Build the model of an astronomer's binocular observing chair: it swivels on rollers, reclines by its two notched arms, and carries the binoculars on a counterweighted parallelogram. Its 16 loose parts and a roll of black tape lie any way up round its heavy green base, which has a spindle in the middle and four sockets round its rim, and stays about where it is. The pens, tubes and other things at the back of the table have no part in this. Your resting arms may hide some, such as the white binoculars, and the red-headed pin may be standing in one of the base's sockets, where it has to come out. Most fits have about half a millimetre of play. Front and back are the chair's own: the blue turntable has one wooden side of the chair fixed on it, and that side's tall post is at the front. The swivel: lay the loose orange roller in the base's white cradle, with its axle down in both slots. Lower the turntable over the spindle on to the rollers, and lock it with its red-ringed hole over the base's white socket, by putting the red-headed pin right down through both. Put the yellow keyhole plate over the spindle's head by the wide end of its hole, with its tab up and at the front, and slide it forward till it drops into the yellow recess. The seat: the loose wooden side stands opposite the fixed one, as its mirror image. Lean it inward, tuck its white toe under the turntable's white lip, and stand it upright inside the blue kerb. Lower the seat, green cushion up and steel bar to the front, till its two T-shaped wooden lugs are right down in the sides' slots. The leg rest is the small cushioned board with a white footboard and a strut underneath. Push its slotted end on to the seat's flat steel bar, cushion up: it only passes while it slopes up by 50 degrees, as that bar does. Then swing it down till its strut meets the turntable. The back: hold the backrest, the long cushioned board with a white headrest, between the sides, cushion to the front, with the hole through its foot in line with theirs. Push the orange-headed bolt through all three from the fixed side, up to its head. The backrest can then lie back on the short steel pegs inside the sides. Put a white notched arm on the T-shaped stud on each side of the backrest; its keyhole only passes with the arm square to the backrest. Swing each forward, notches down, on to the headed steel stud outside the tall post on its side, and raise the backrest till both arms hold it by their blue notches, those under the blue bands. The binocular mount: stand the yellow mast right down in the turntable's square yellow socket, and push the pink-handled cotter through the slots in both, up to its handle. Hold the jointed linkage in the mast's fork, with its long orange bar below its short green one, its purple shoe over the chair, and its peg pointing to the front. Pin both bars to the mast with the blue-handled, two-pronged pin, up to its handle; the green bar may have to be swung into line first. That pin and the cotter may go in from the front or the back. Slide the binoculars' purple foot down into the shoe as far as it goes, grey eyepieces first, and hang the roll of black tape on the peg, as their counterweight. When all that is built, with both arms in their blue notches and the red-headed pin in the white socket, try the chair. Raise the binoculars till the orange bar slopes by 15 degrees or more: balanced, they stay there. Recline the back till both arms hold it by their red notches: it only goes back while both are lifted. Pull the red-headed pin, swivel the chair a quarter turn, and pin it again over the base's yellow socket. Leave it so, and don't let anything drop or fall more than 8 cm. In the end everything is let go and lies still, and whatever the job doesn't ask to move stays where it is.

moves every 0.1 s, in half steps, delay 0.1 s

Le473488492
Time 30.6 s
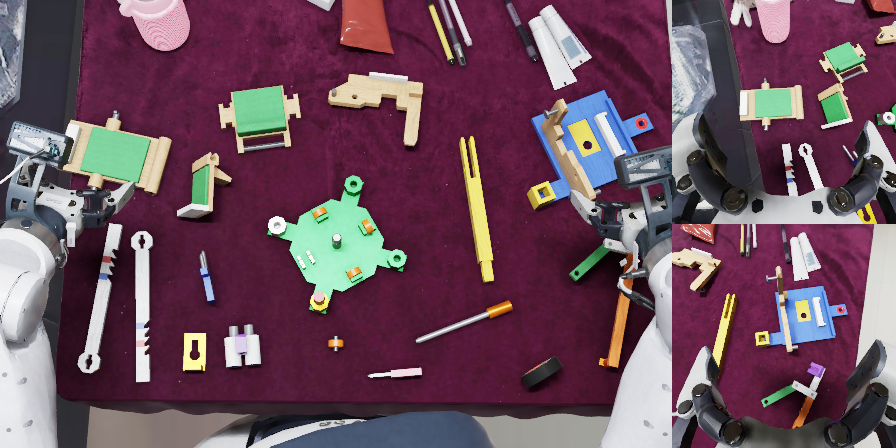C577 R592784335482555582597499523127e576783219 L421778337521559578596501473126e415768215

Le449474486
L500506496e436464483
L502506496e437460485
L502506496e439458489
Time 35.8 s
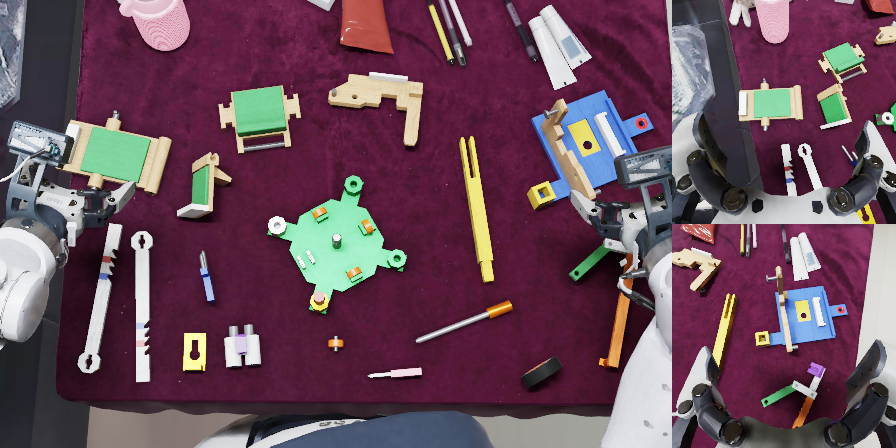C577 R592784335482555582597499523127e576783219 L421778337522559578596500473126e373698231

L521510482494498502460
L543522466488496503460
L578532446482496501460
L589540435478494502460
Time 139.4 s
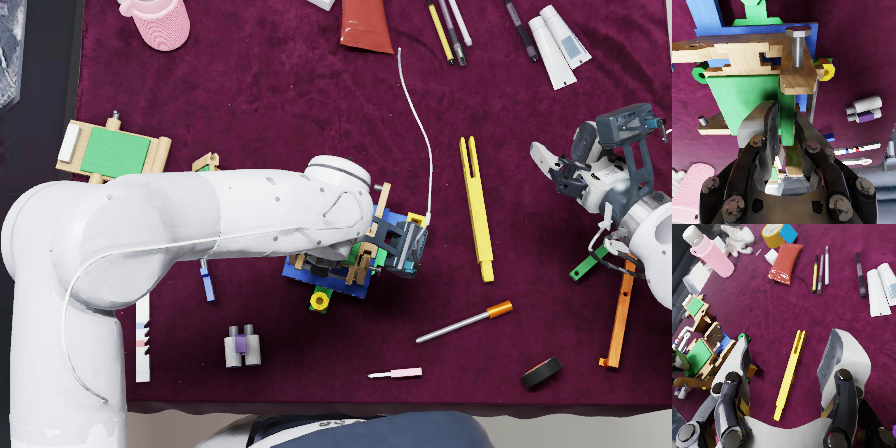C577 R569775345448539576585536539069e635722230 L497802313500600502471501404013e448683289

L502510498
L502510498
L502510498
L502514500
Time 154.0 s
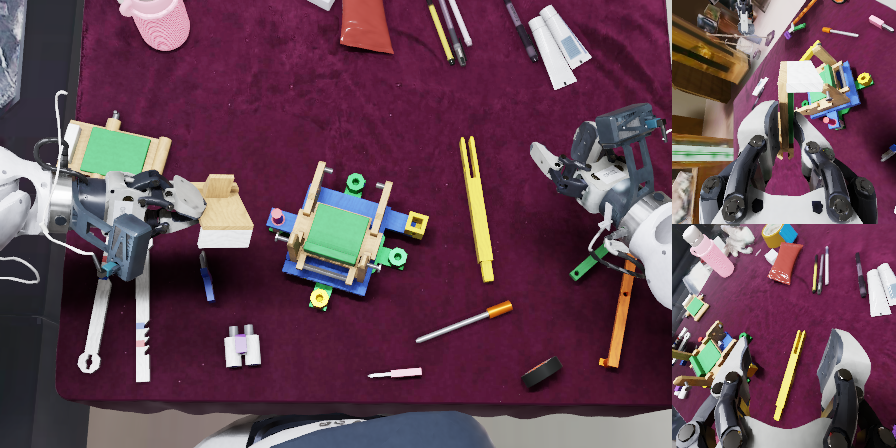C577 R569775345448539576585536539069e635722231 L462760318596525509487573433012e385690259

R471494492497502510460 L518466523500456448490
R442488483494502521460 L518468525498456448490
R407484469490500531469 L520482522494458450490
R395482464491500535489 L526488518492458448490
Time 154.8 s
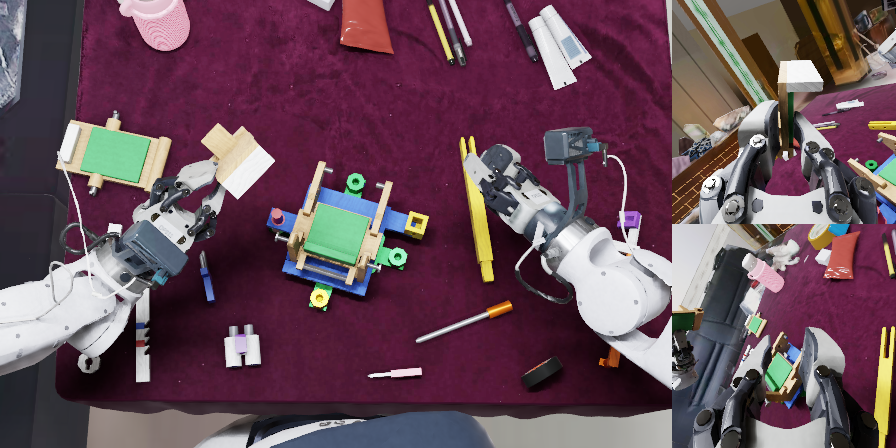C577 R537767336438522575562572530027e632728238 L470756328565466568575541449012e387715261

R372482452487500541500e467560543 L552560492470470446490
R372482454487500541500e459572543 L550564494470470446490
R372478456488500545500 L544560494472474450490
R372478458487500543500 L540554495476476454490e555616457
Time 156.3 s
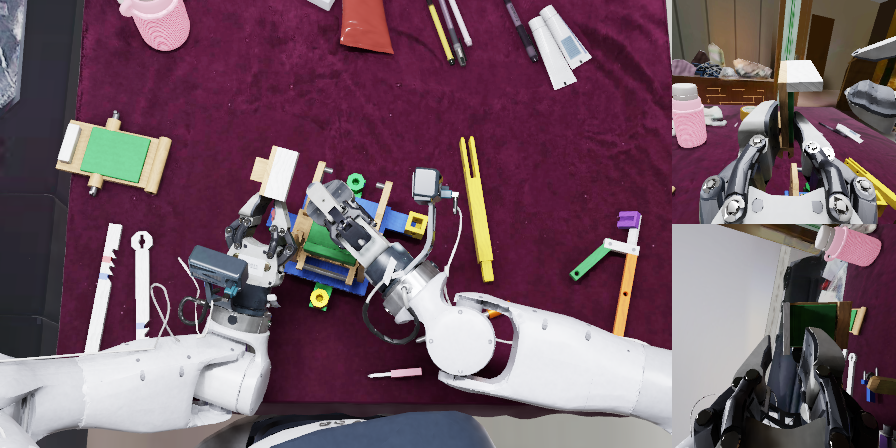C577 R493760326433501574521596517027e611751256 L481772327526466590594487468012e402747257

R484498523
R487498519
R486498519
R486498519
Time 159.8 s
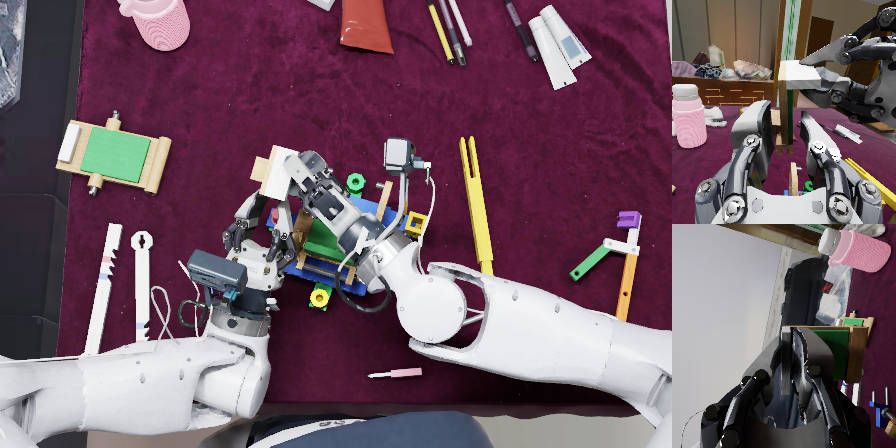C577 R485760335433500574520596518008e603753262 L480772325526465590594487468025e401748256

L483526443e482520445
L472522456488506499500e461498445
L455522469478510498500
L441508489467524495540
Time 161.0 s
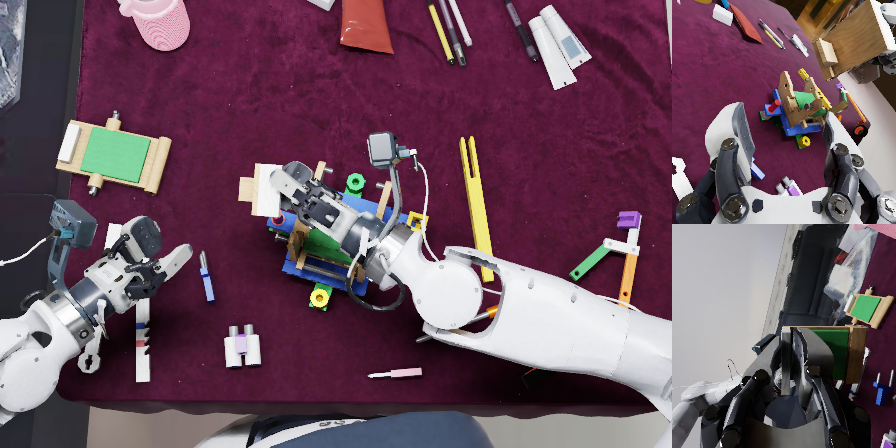C577 R479756326414501551518594529008e606748264 L446781315576525561560438449069e374708232

R482516447511442481492e503476514 L475490516
R490532447510442477492e495482516 L498496502
R494532450512444477492
R502536452512444475492
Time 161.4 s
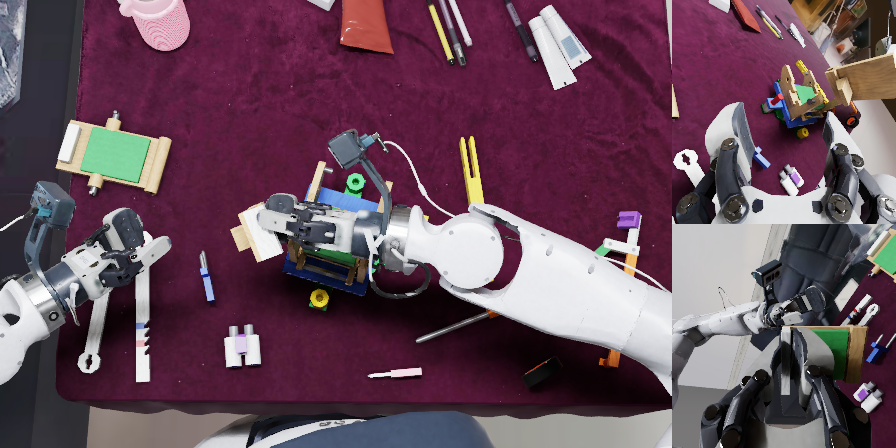C577 R476761313401512510516589543008e606742268 L443780317576525560561439449069e373706231

R510544451512444471492
R518554454509446467492
R522558454509448465492
R531576461507452461492e452490532
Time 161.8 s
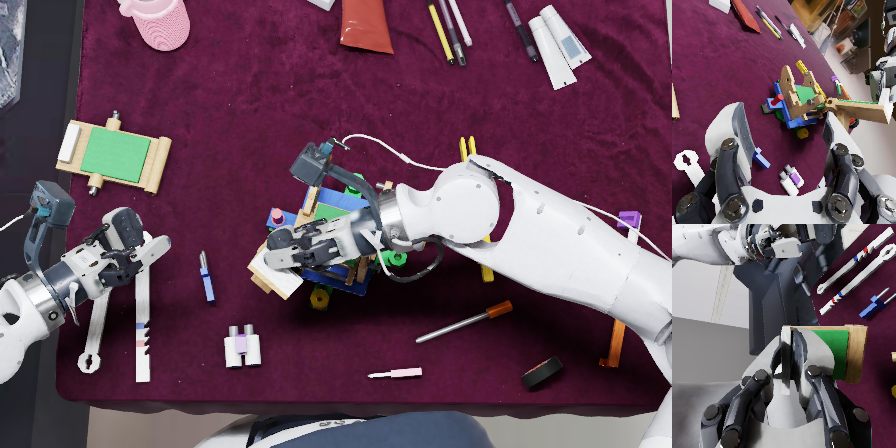C577 R478770302408532476514583554008e601738274 L443780317576525560561439449069e373706231

R537592467505454457492e444498531
R531590491501468468492
R525582512502480478492
R517550515501492488492
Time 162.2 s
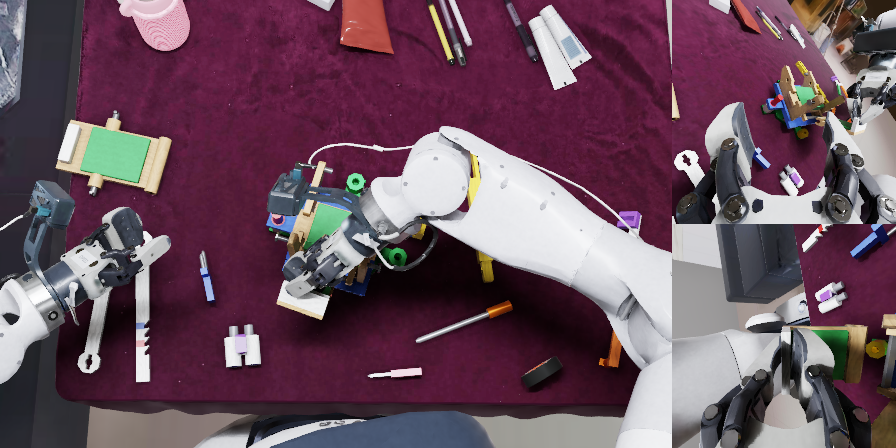C577 R486789297431555453518576562008e591737280 L443780317576525560561439449069e373706231

R504518506
hold
hold
hold
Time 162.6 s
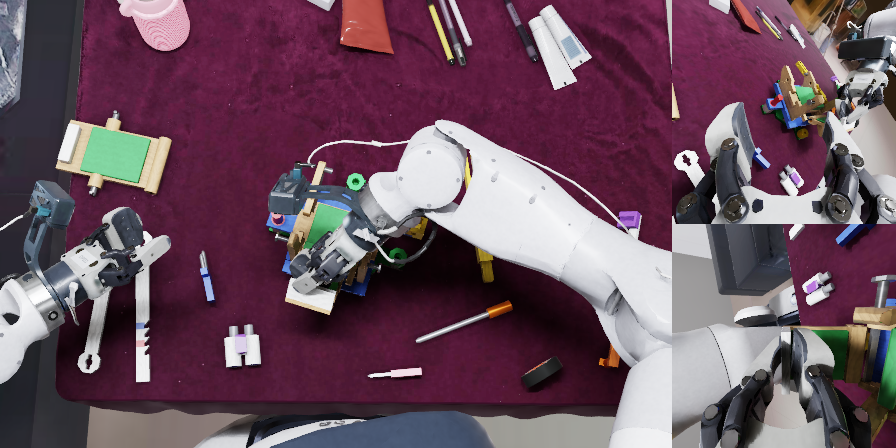C577 R487791298432556452519576562008e589737281 L443780317576525560561439449069e373706231

hold
R502502498
R504502496
R504502498
R502504502
R502506504
R502506504
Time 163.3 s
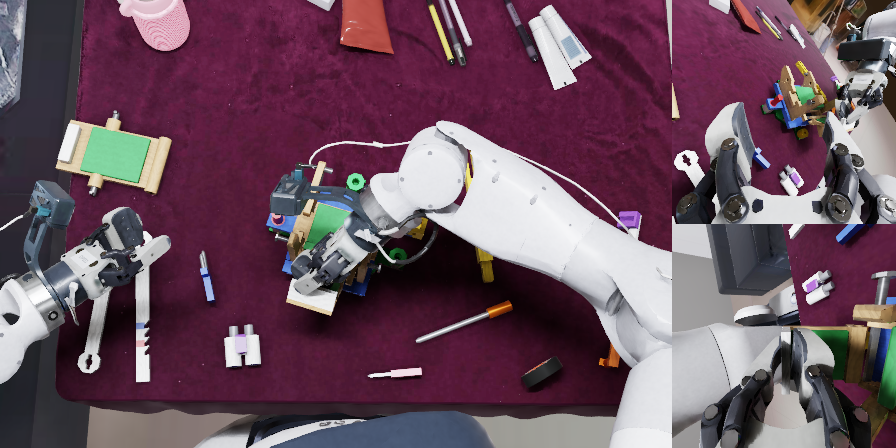C577 R487792298432556452519576562008e589737281 L443780317576525560561439449069e373706231

R502506504
R502508504
R502508506
R502508506
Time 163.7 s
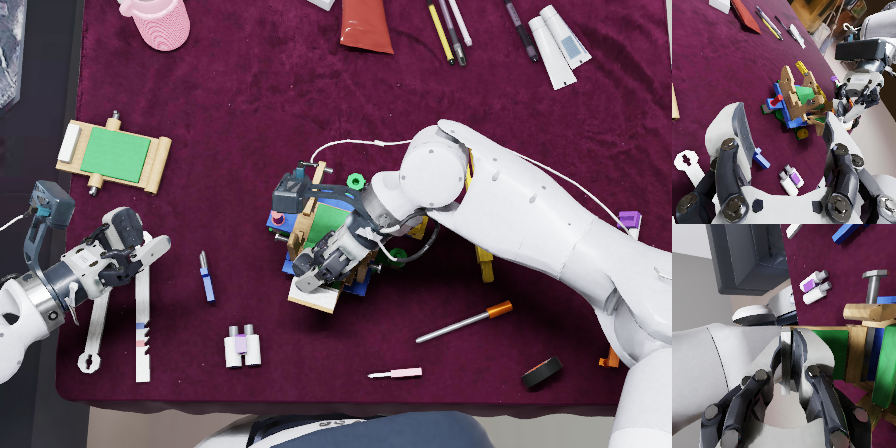C577 R487793299432556452519576562008e588737281 L443780317576525560561439449069e373706231

R500508506
R500510506e496492504
R502510506e496490504
R505510508
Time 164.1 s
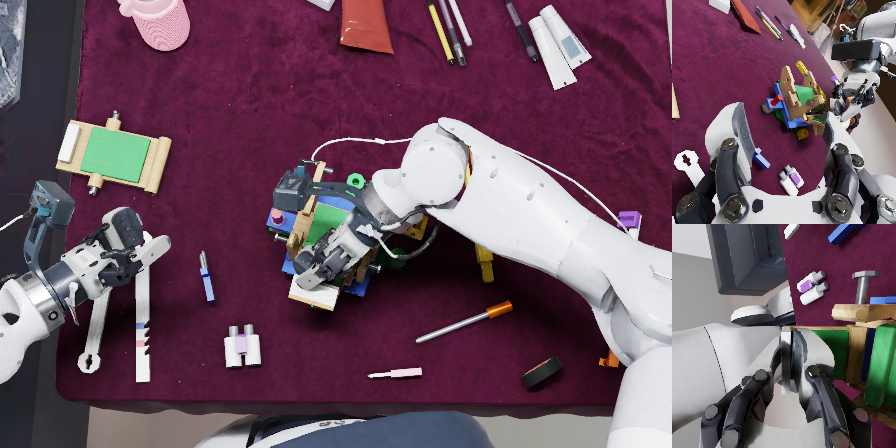C577 R488794300432555452518576562008e587737281 L443780317576525560561439449069e373706231

R502506504
hold
hold
hold
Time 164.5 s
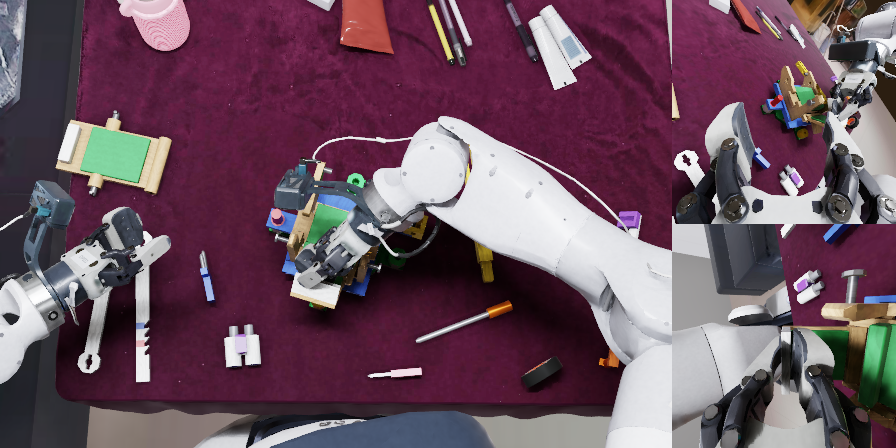C577 R488795300432556452519576562008e587736281 L443780317576525560561439449069e373706231

R498504494512500495492
R495508486521500492492
R497508484522500494492
R499508484522500494492
R497510484525500492492
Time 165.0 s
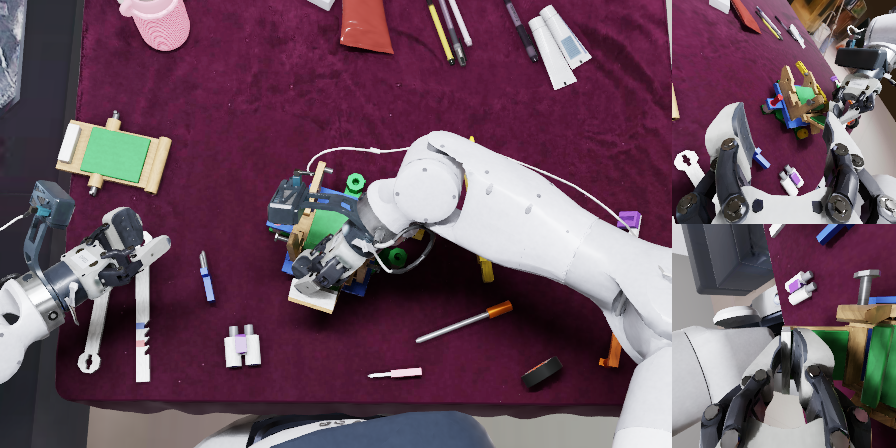C577 R487797298435565462522565573008e591734281 L443780317576525560561439449069e373706231

R499508486521498492492
R499510486521498492492
R497512486525500492492
R499510486522500494492
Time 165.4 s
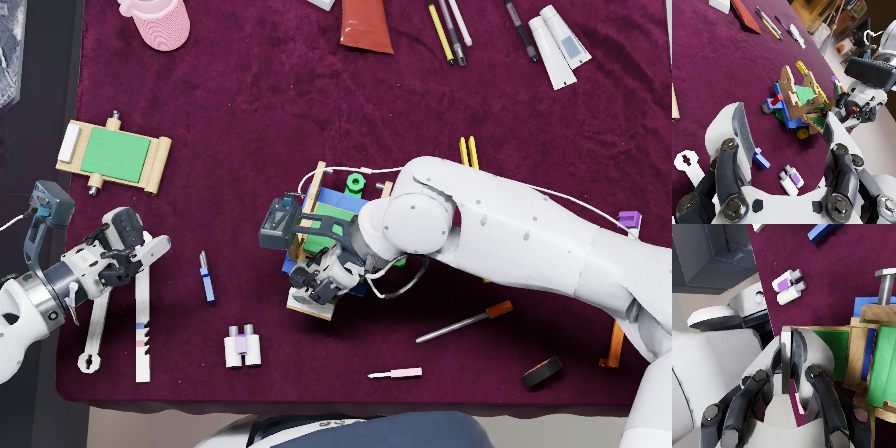C577 R486799296439574472525552582008e593732280 L443780317576525560561439449069e373706231

R499510488522500494492e509504493
R499512488523500492492e508506495
R497510488520500494492
R497512488522500494492
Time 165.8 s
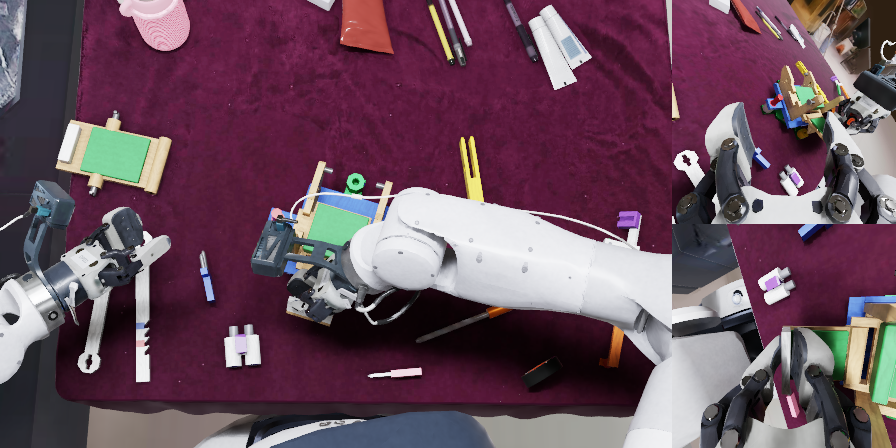C577 R486802294442580484527537589008e595732280 L443780317576525560561439449069e373706231

R497514490525500492492
R499512490521498492492
R499512490521498492492
R497514490523500492492
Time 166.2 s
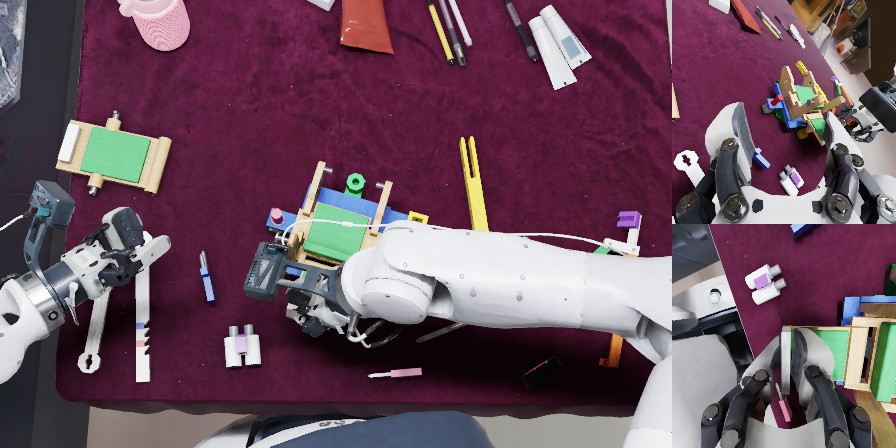C577 R485805292447585499529519594008e594732280 L443780317576525560561439449069e373706231

R497512490522500494492
R497514492522500494492
R497516492523498492492
R497514492521498492492
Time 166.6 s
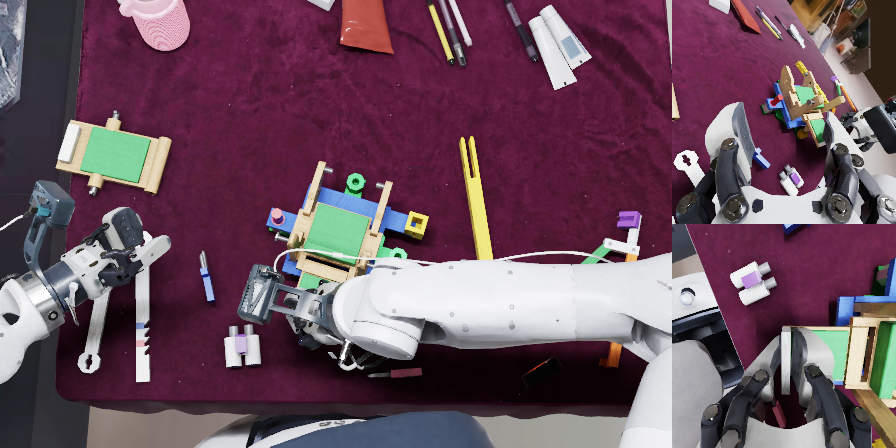C577 R485808292451586512530504595008e592732281 L443780317576525560561439449069e373706231

R500514494521500492492e484512503
R500514494521500492492e482514501
R498514494520500494492
R500510494512498497492
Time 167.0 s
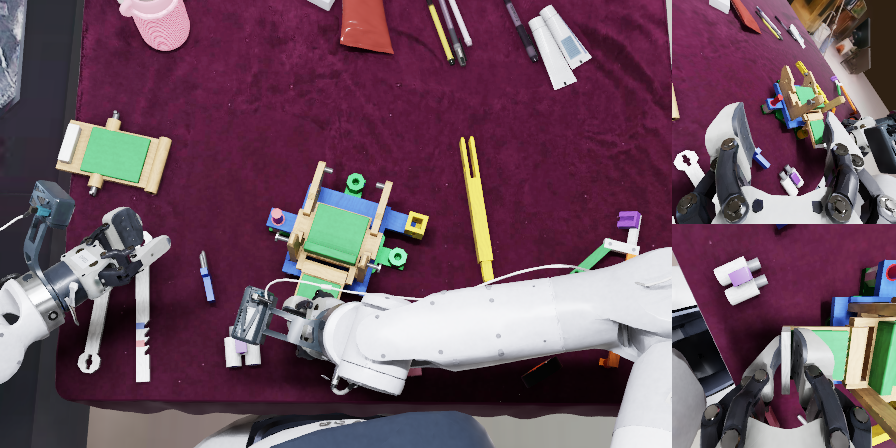C577 R485811291456586526530487595008e588733282 L443780317576525560561439449069e373706231

R500510496510498497492
R500510498516500495492
R500512496518500495492
R500510496516500495492
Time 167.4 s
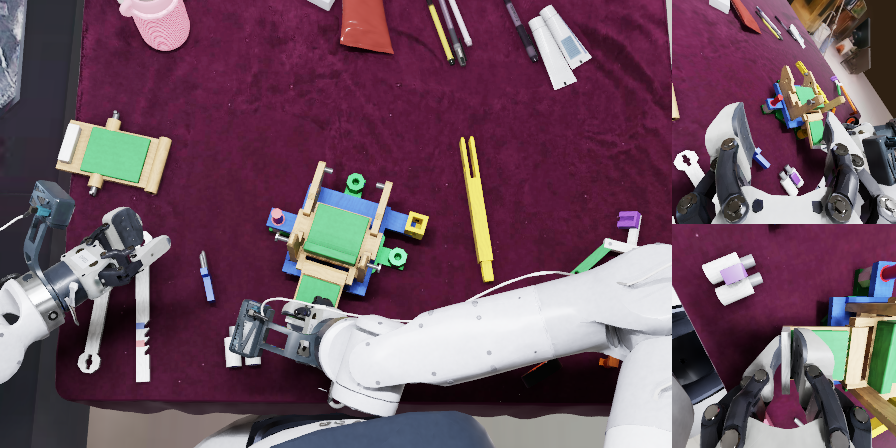C577 R485813291459584534529477593008e585733283 L443780317576525560561439449069e373706231

R500506498508500497492
hold
hold
hold
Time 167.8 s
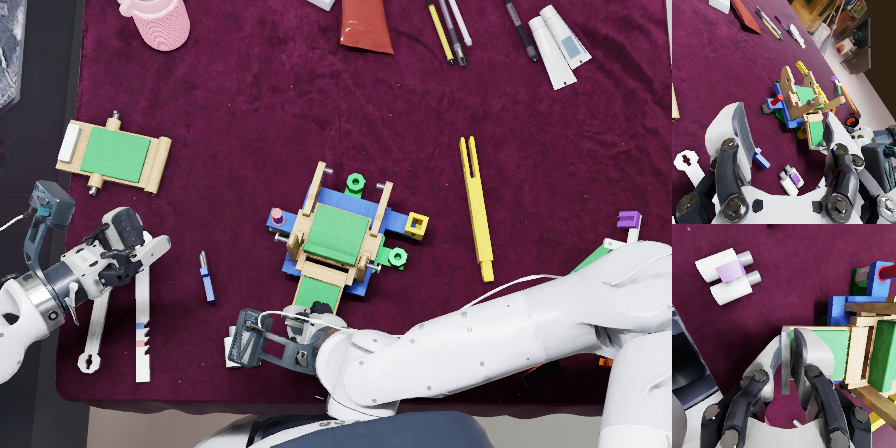C577 R485814291460583538529472592008e582734284 L443780317576525560561439449069e373706231

R498500498500500500514
R500500498500500500512
R500500500500500500510
hold
hold
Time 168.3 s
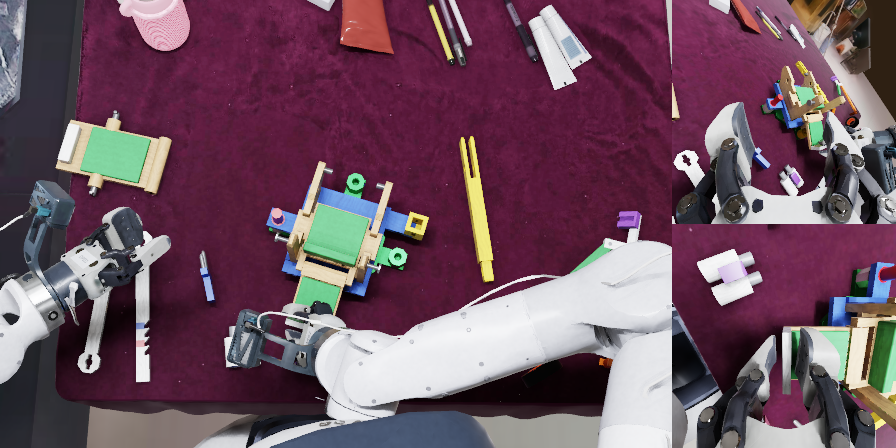C577 R485814291460583538528472592019e583733284 L443780317576525560561439449069e373706231

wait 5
R517482489 L493510513490488503540
R534464477 L488520523478476506540
R553446482507502509500 L486524531472468506532
R563436491512504519500 L483526539468462507512
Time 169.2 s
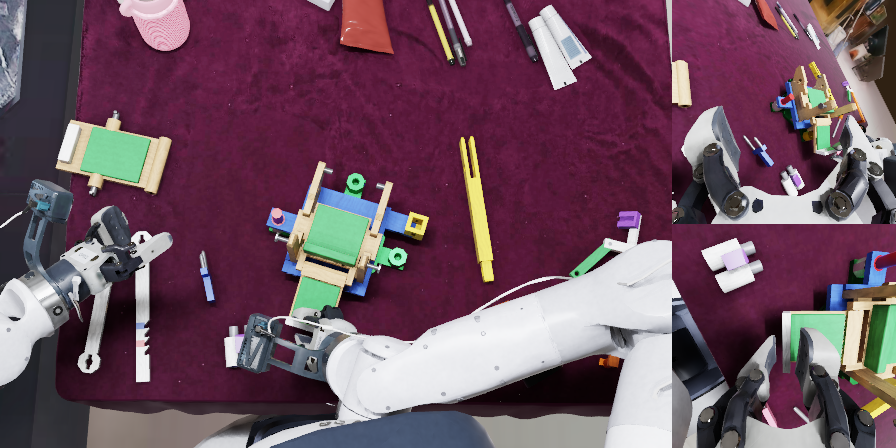C577 R489809289459582539529471591019e589731282 L440784320567534566568436464105e373706231

R579438514519510535540e644500420 L482530546464456507500
R585438533526514548540e665516376 L484530549462454507500
R593452539522518552538 L488530549460454507500
R588456543524518554519 L486528551461454509500
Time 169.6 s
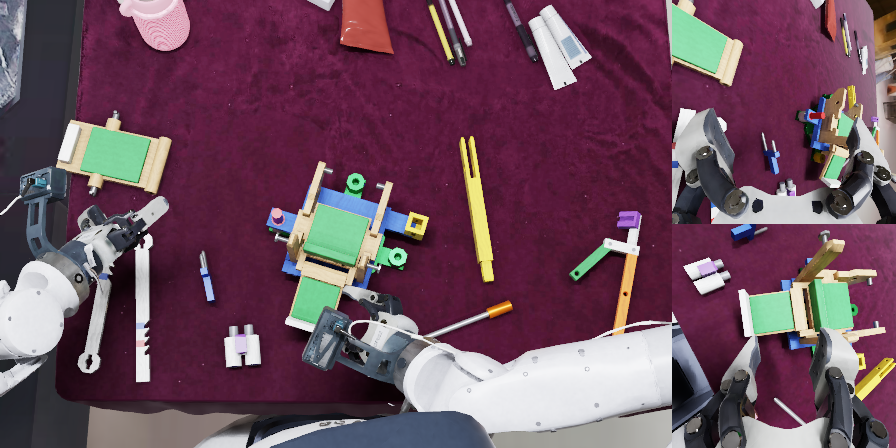C577 R506794295439556557547468582061e616730263 L433793330536561571577438514112e374708236

R586460549526520552508 L486528553463454509500
R588466551526520550500 L485528557463454509500
R580468548524518546500 L481530558463452509500
R572472546521516542500 L481528560463452509500
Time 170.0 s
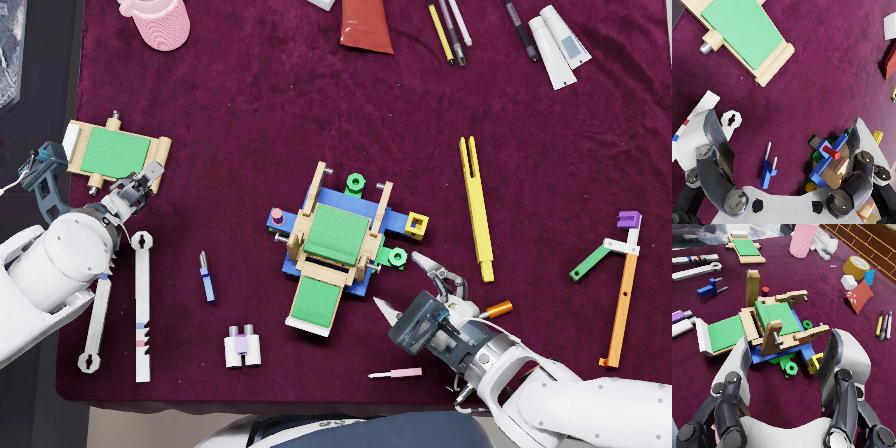C577 R522783305433517572568475569069e629731243 L429801338508582556568454558112e380713249

R540488527512508523500 L479532560463452509500
R515504509 L477532562463450509500e577518606
L475536560463450509500e593510609
L467536563461452513500
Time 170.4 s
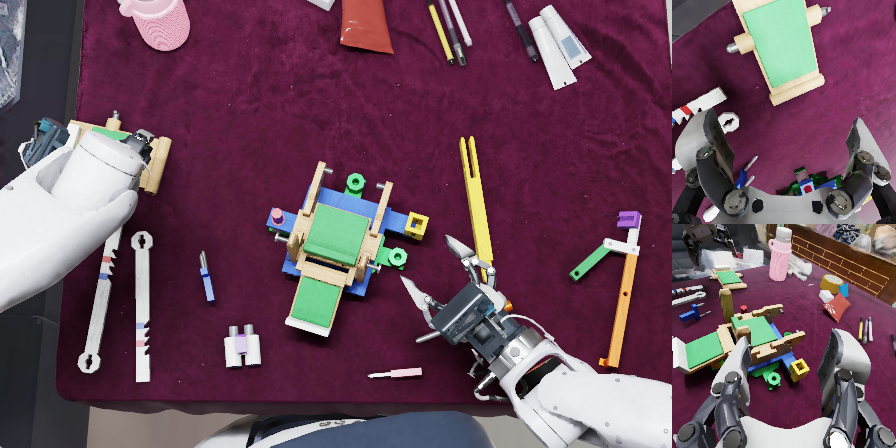C577 R527782308435507575573479565069e630732240 L426809347490594532546476585112e392718266

L468548551469460513500
L460548547479472514500
L468532523489484509500
L475504514499496510500
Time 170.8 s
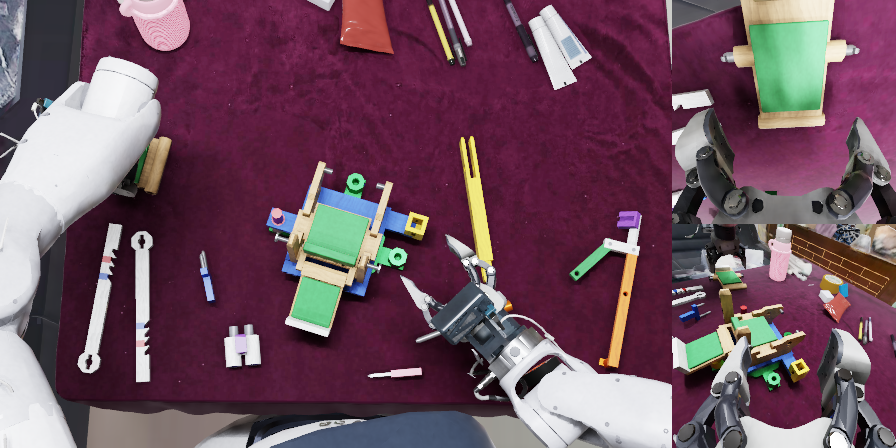C577 R527782308435507575573479565069e630732240 L422819354481598507524497597112e413717284

L491496507
hold
hold
hold
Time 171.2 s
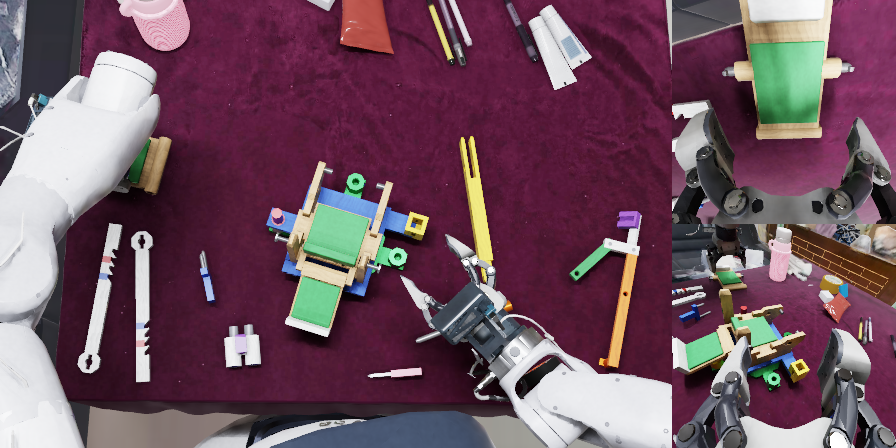C577 R527782308435507575573479565069e630732240 L420819356479597507523498597112e417717285

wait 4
L496516500
L492532503
L494530496
L494528495
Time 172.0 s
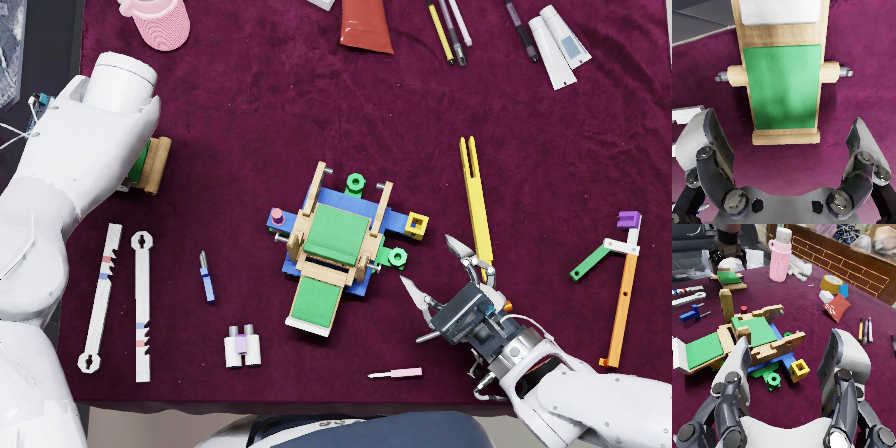C577 R527782308435507575573479565069e630732240 L419822357478597507524498597112e419719286

L494526500e523506506
L494528498e527506508
L488518501
L490510501
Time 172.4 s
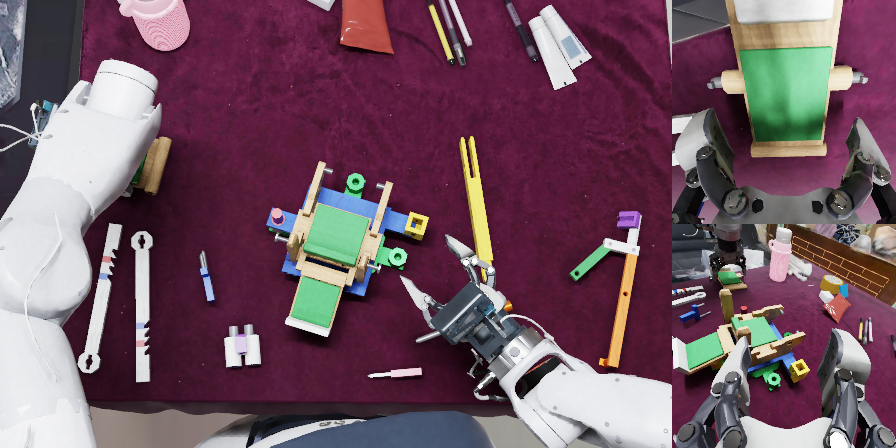C577 R527782308435507575573479565069e630732240 L418826357479597507524498597112e423722286

L496514498
L498518498
L498518498
L498514496e514504503
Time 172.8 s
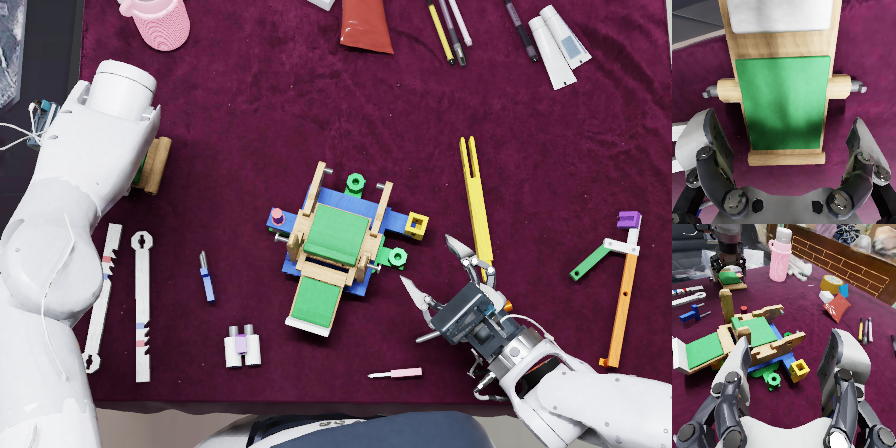C577 R527782308435507575573479565069e630732240 L418828357478597507524498597112e425723287

L498512496e512500503
L492504501500502504460
L496500500502500502460
L500502500500500500460
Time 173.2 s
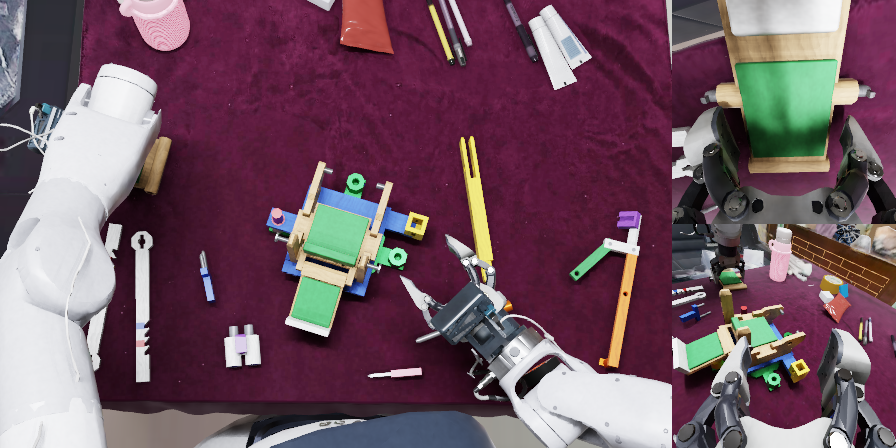C577 R527782308435507575573479565069e630732240 L417830357478597508524498597092e427724287

L502502498500500498460
L500502498500500500460
L502502496500498500460
L500502498
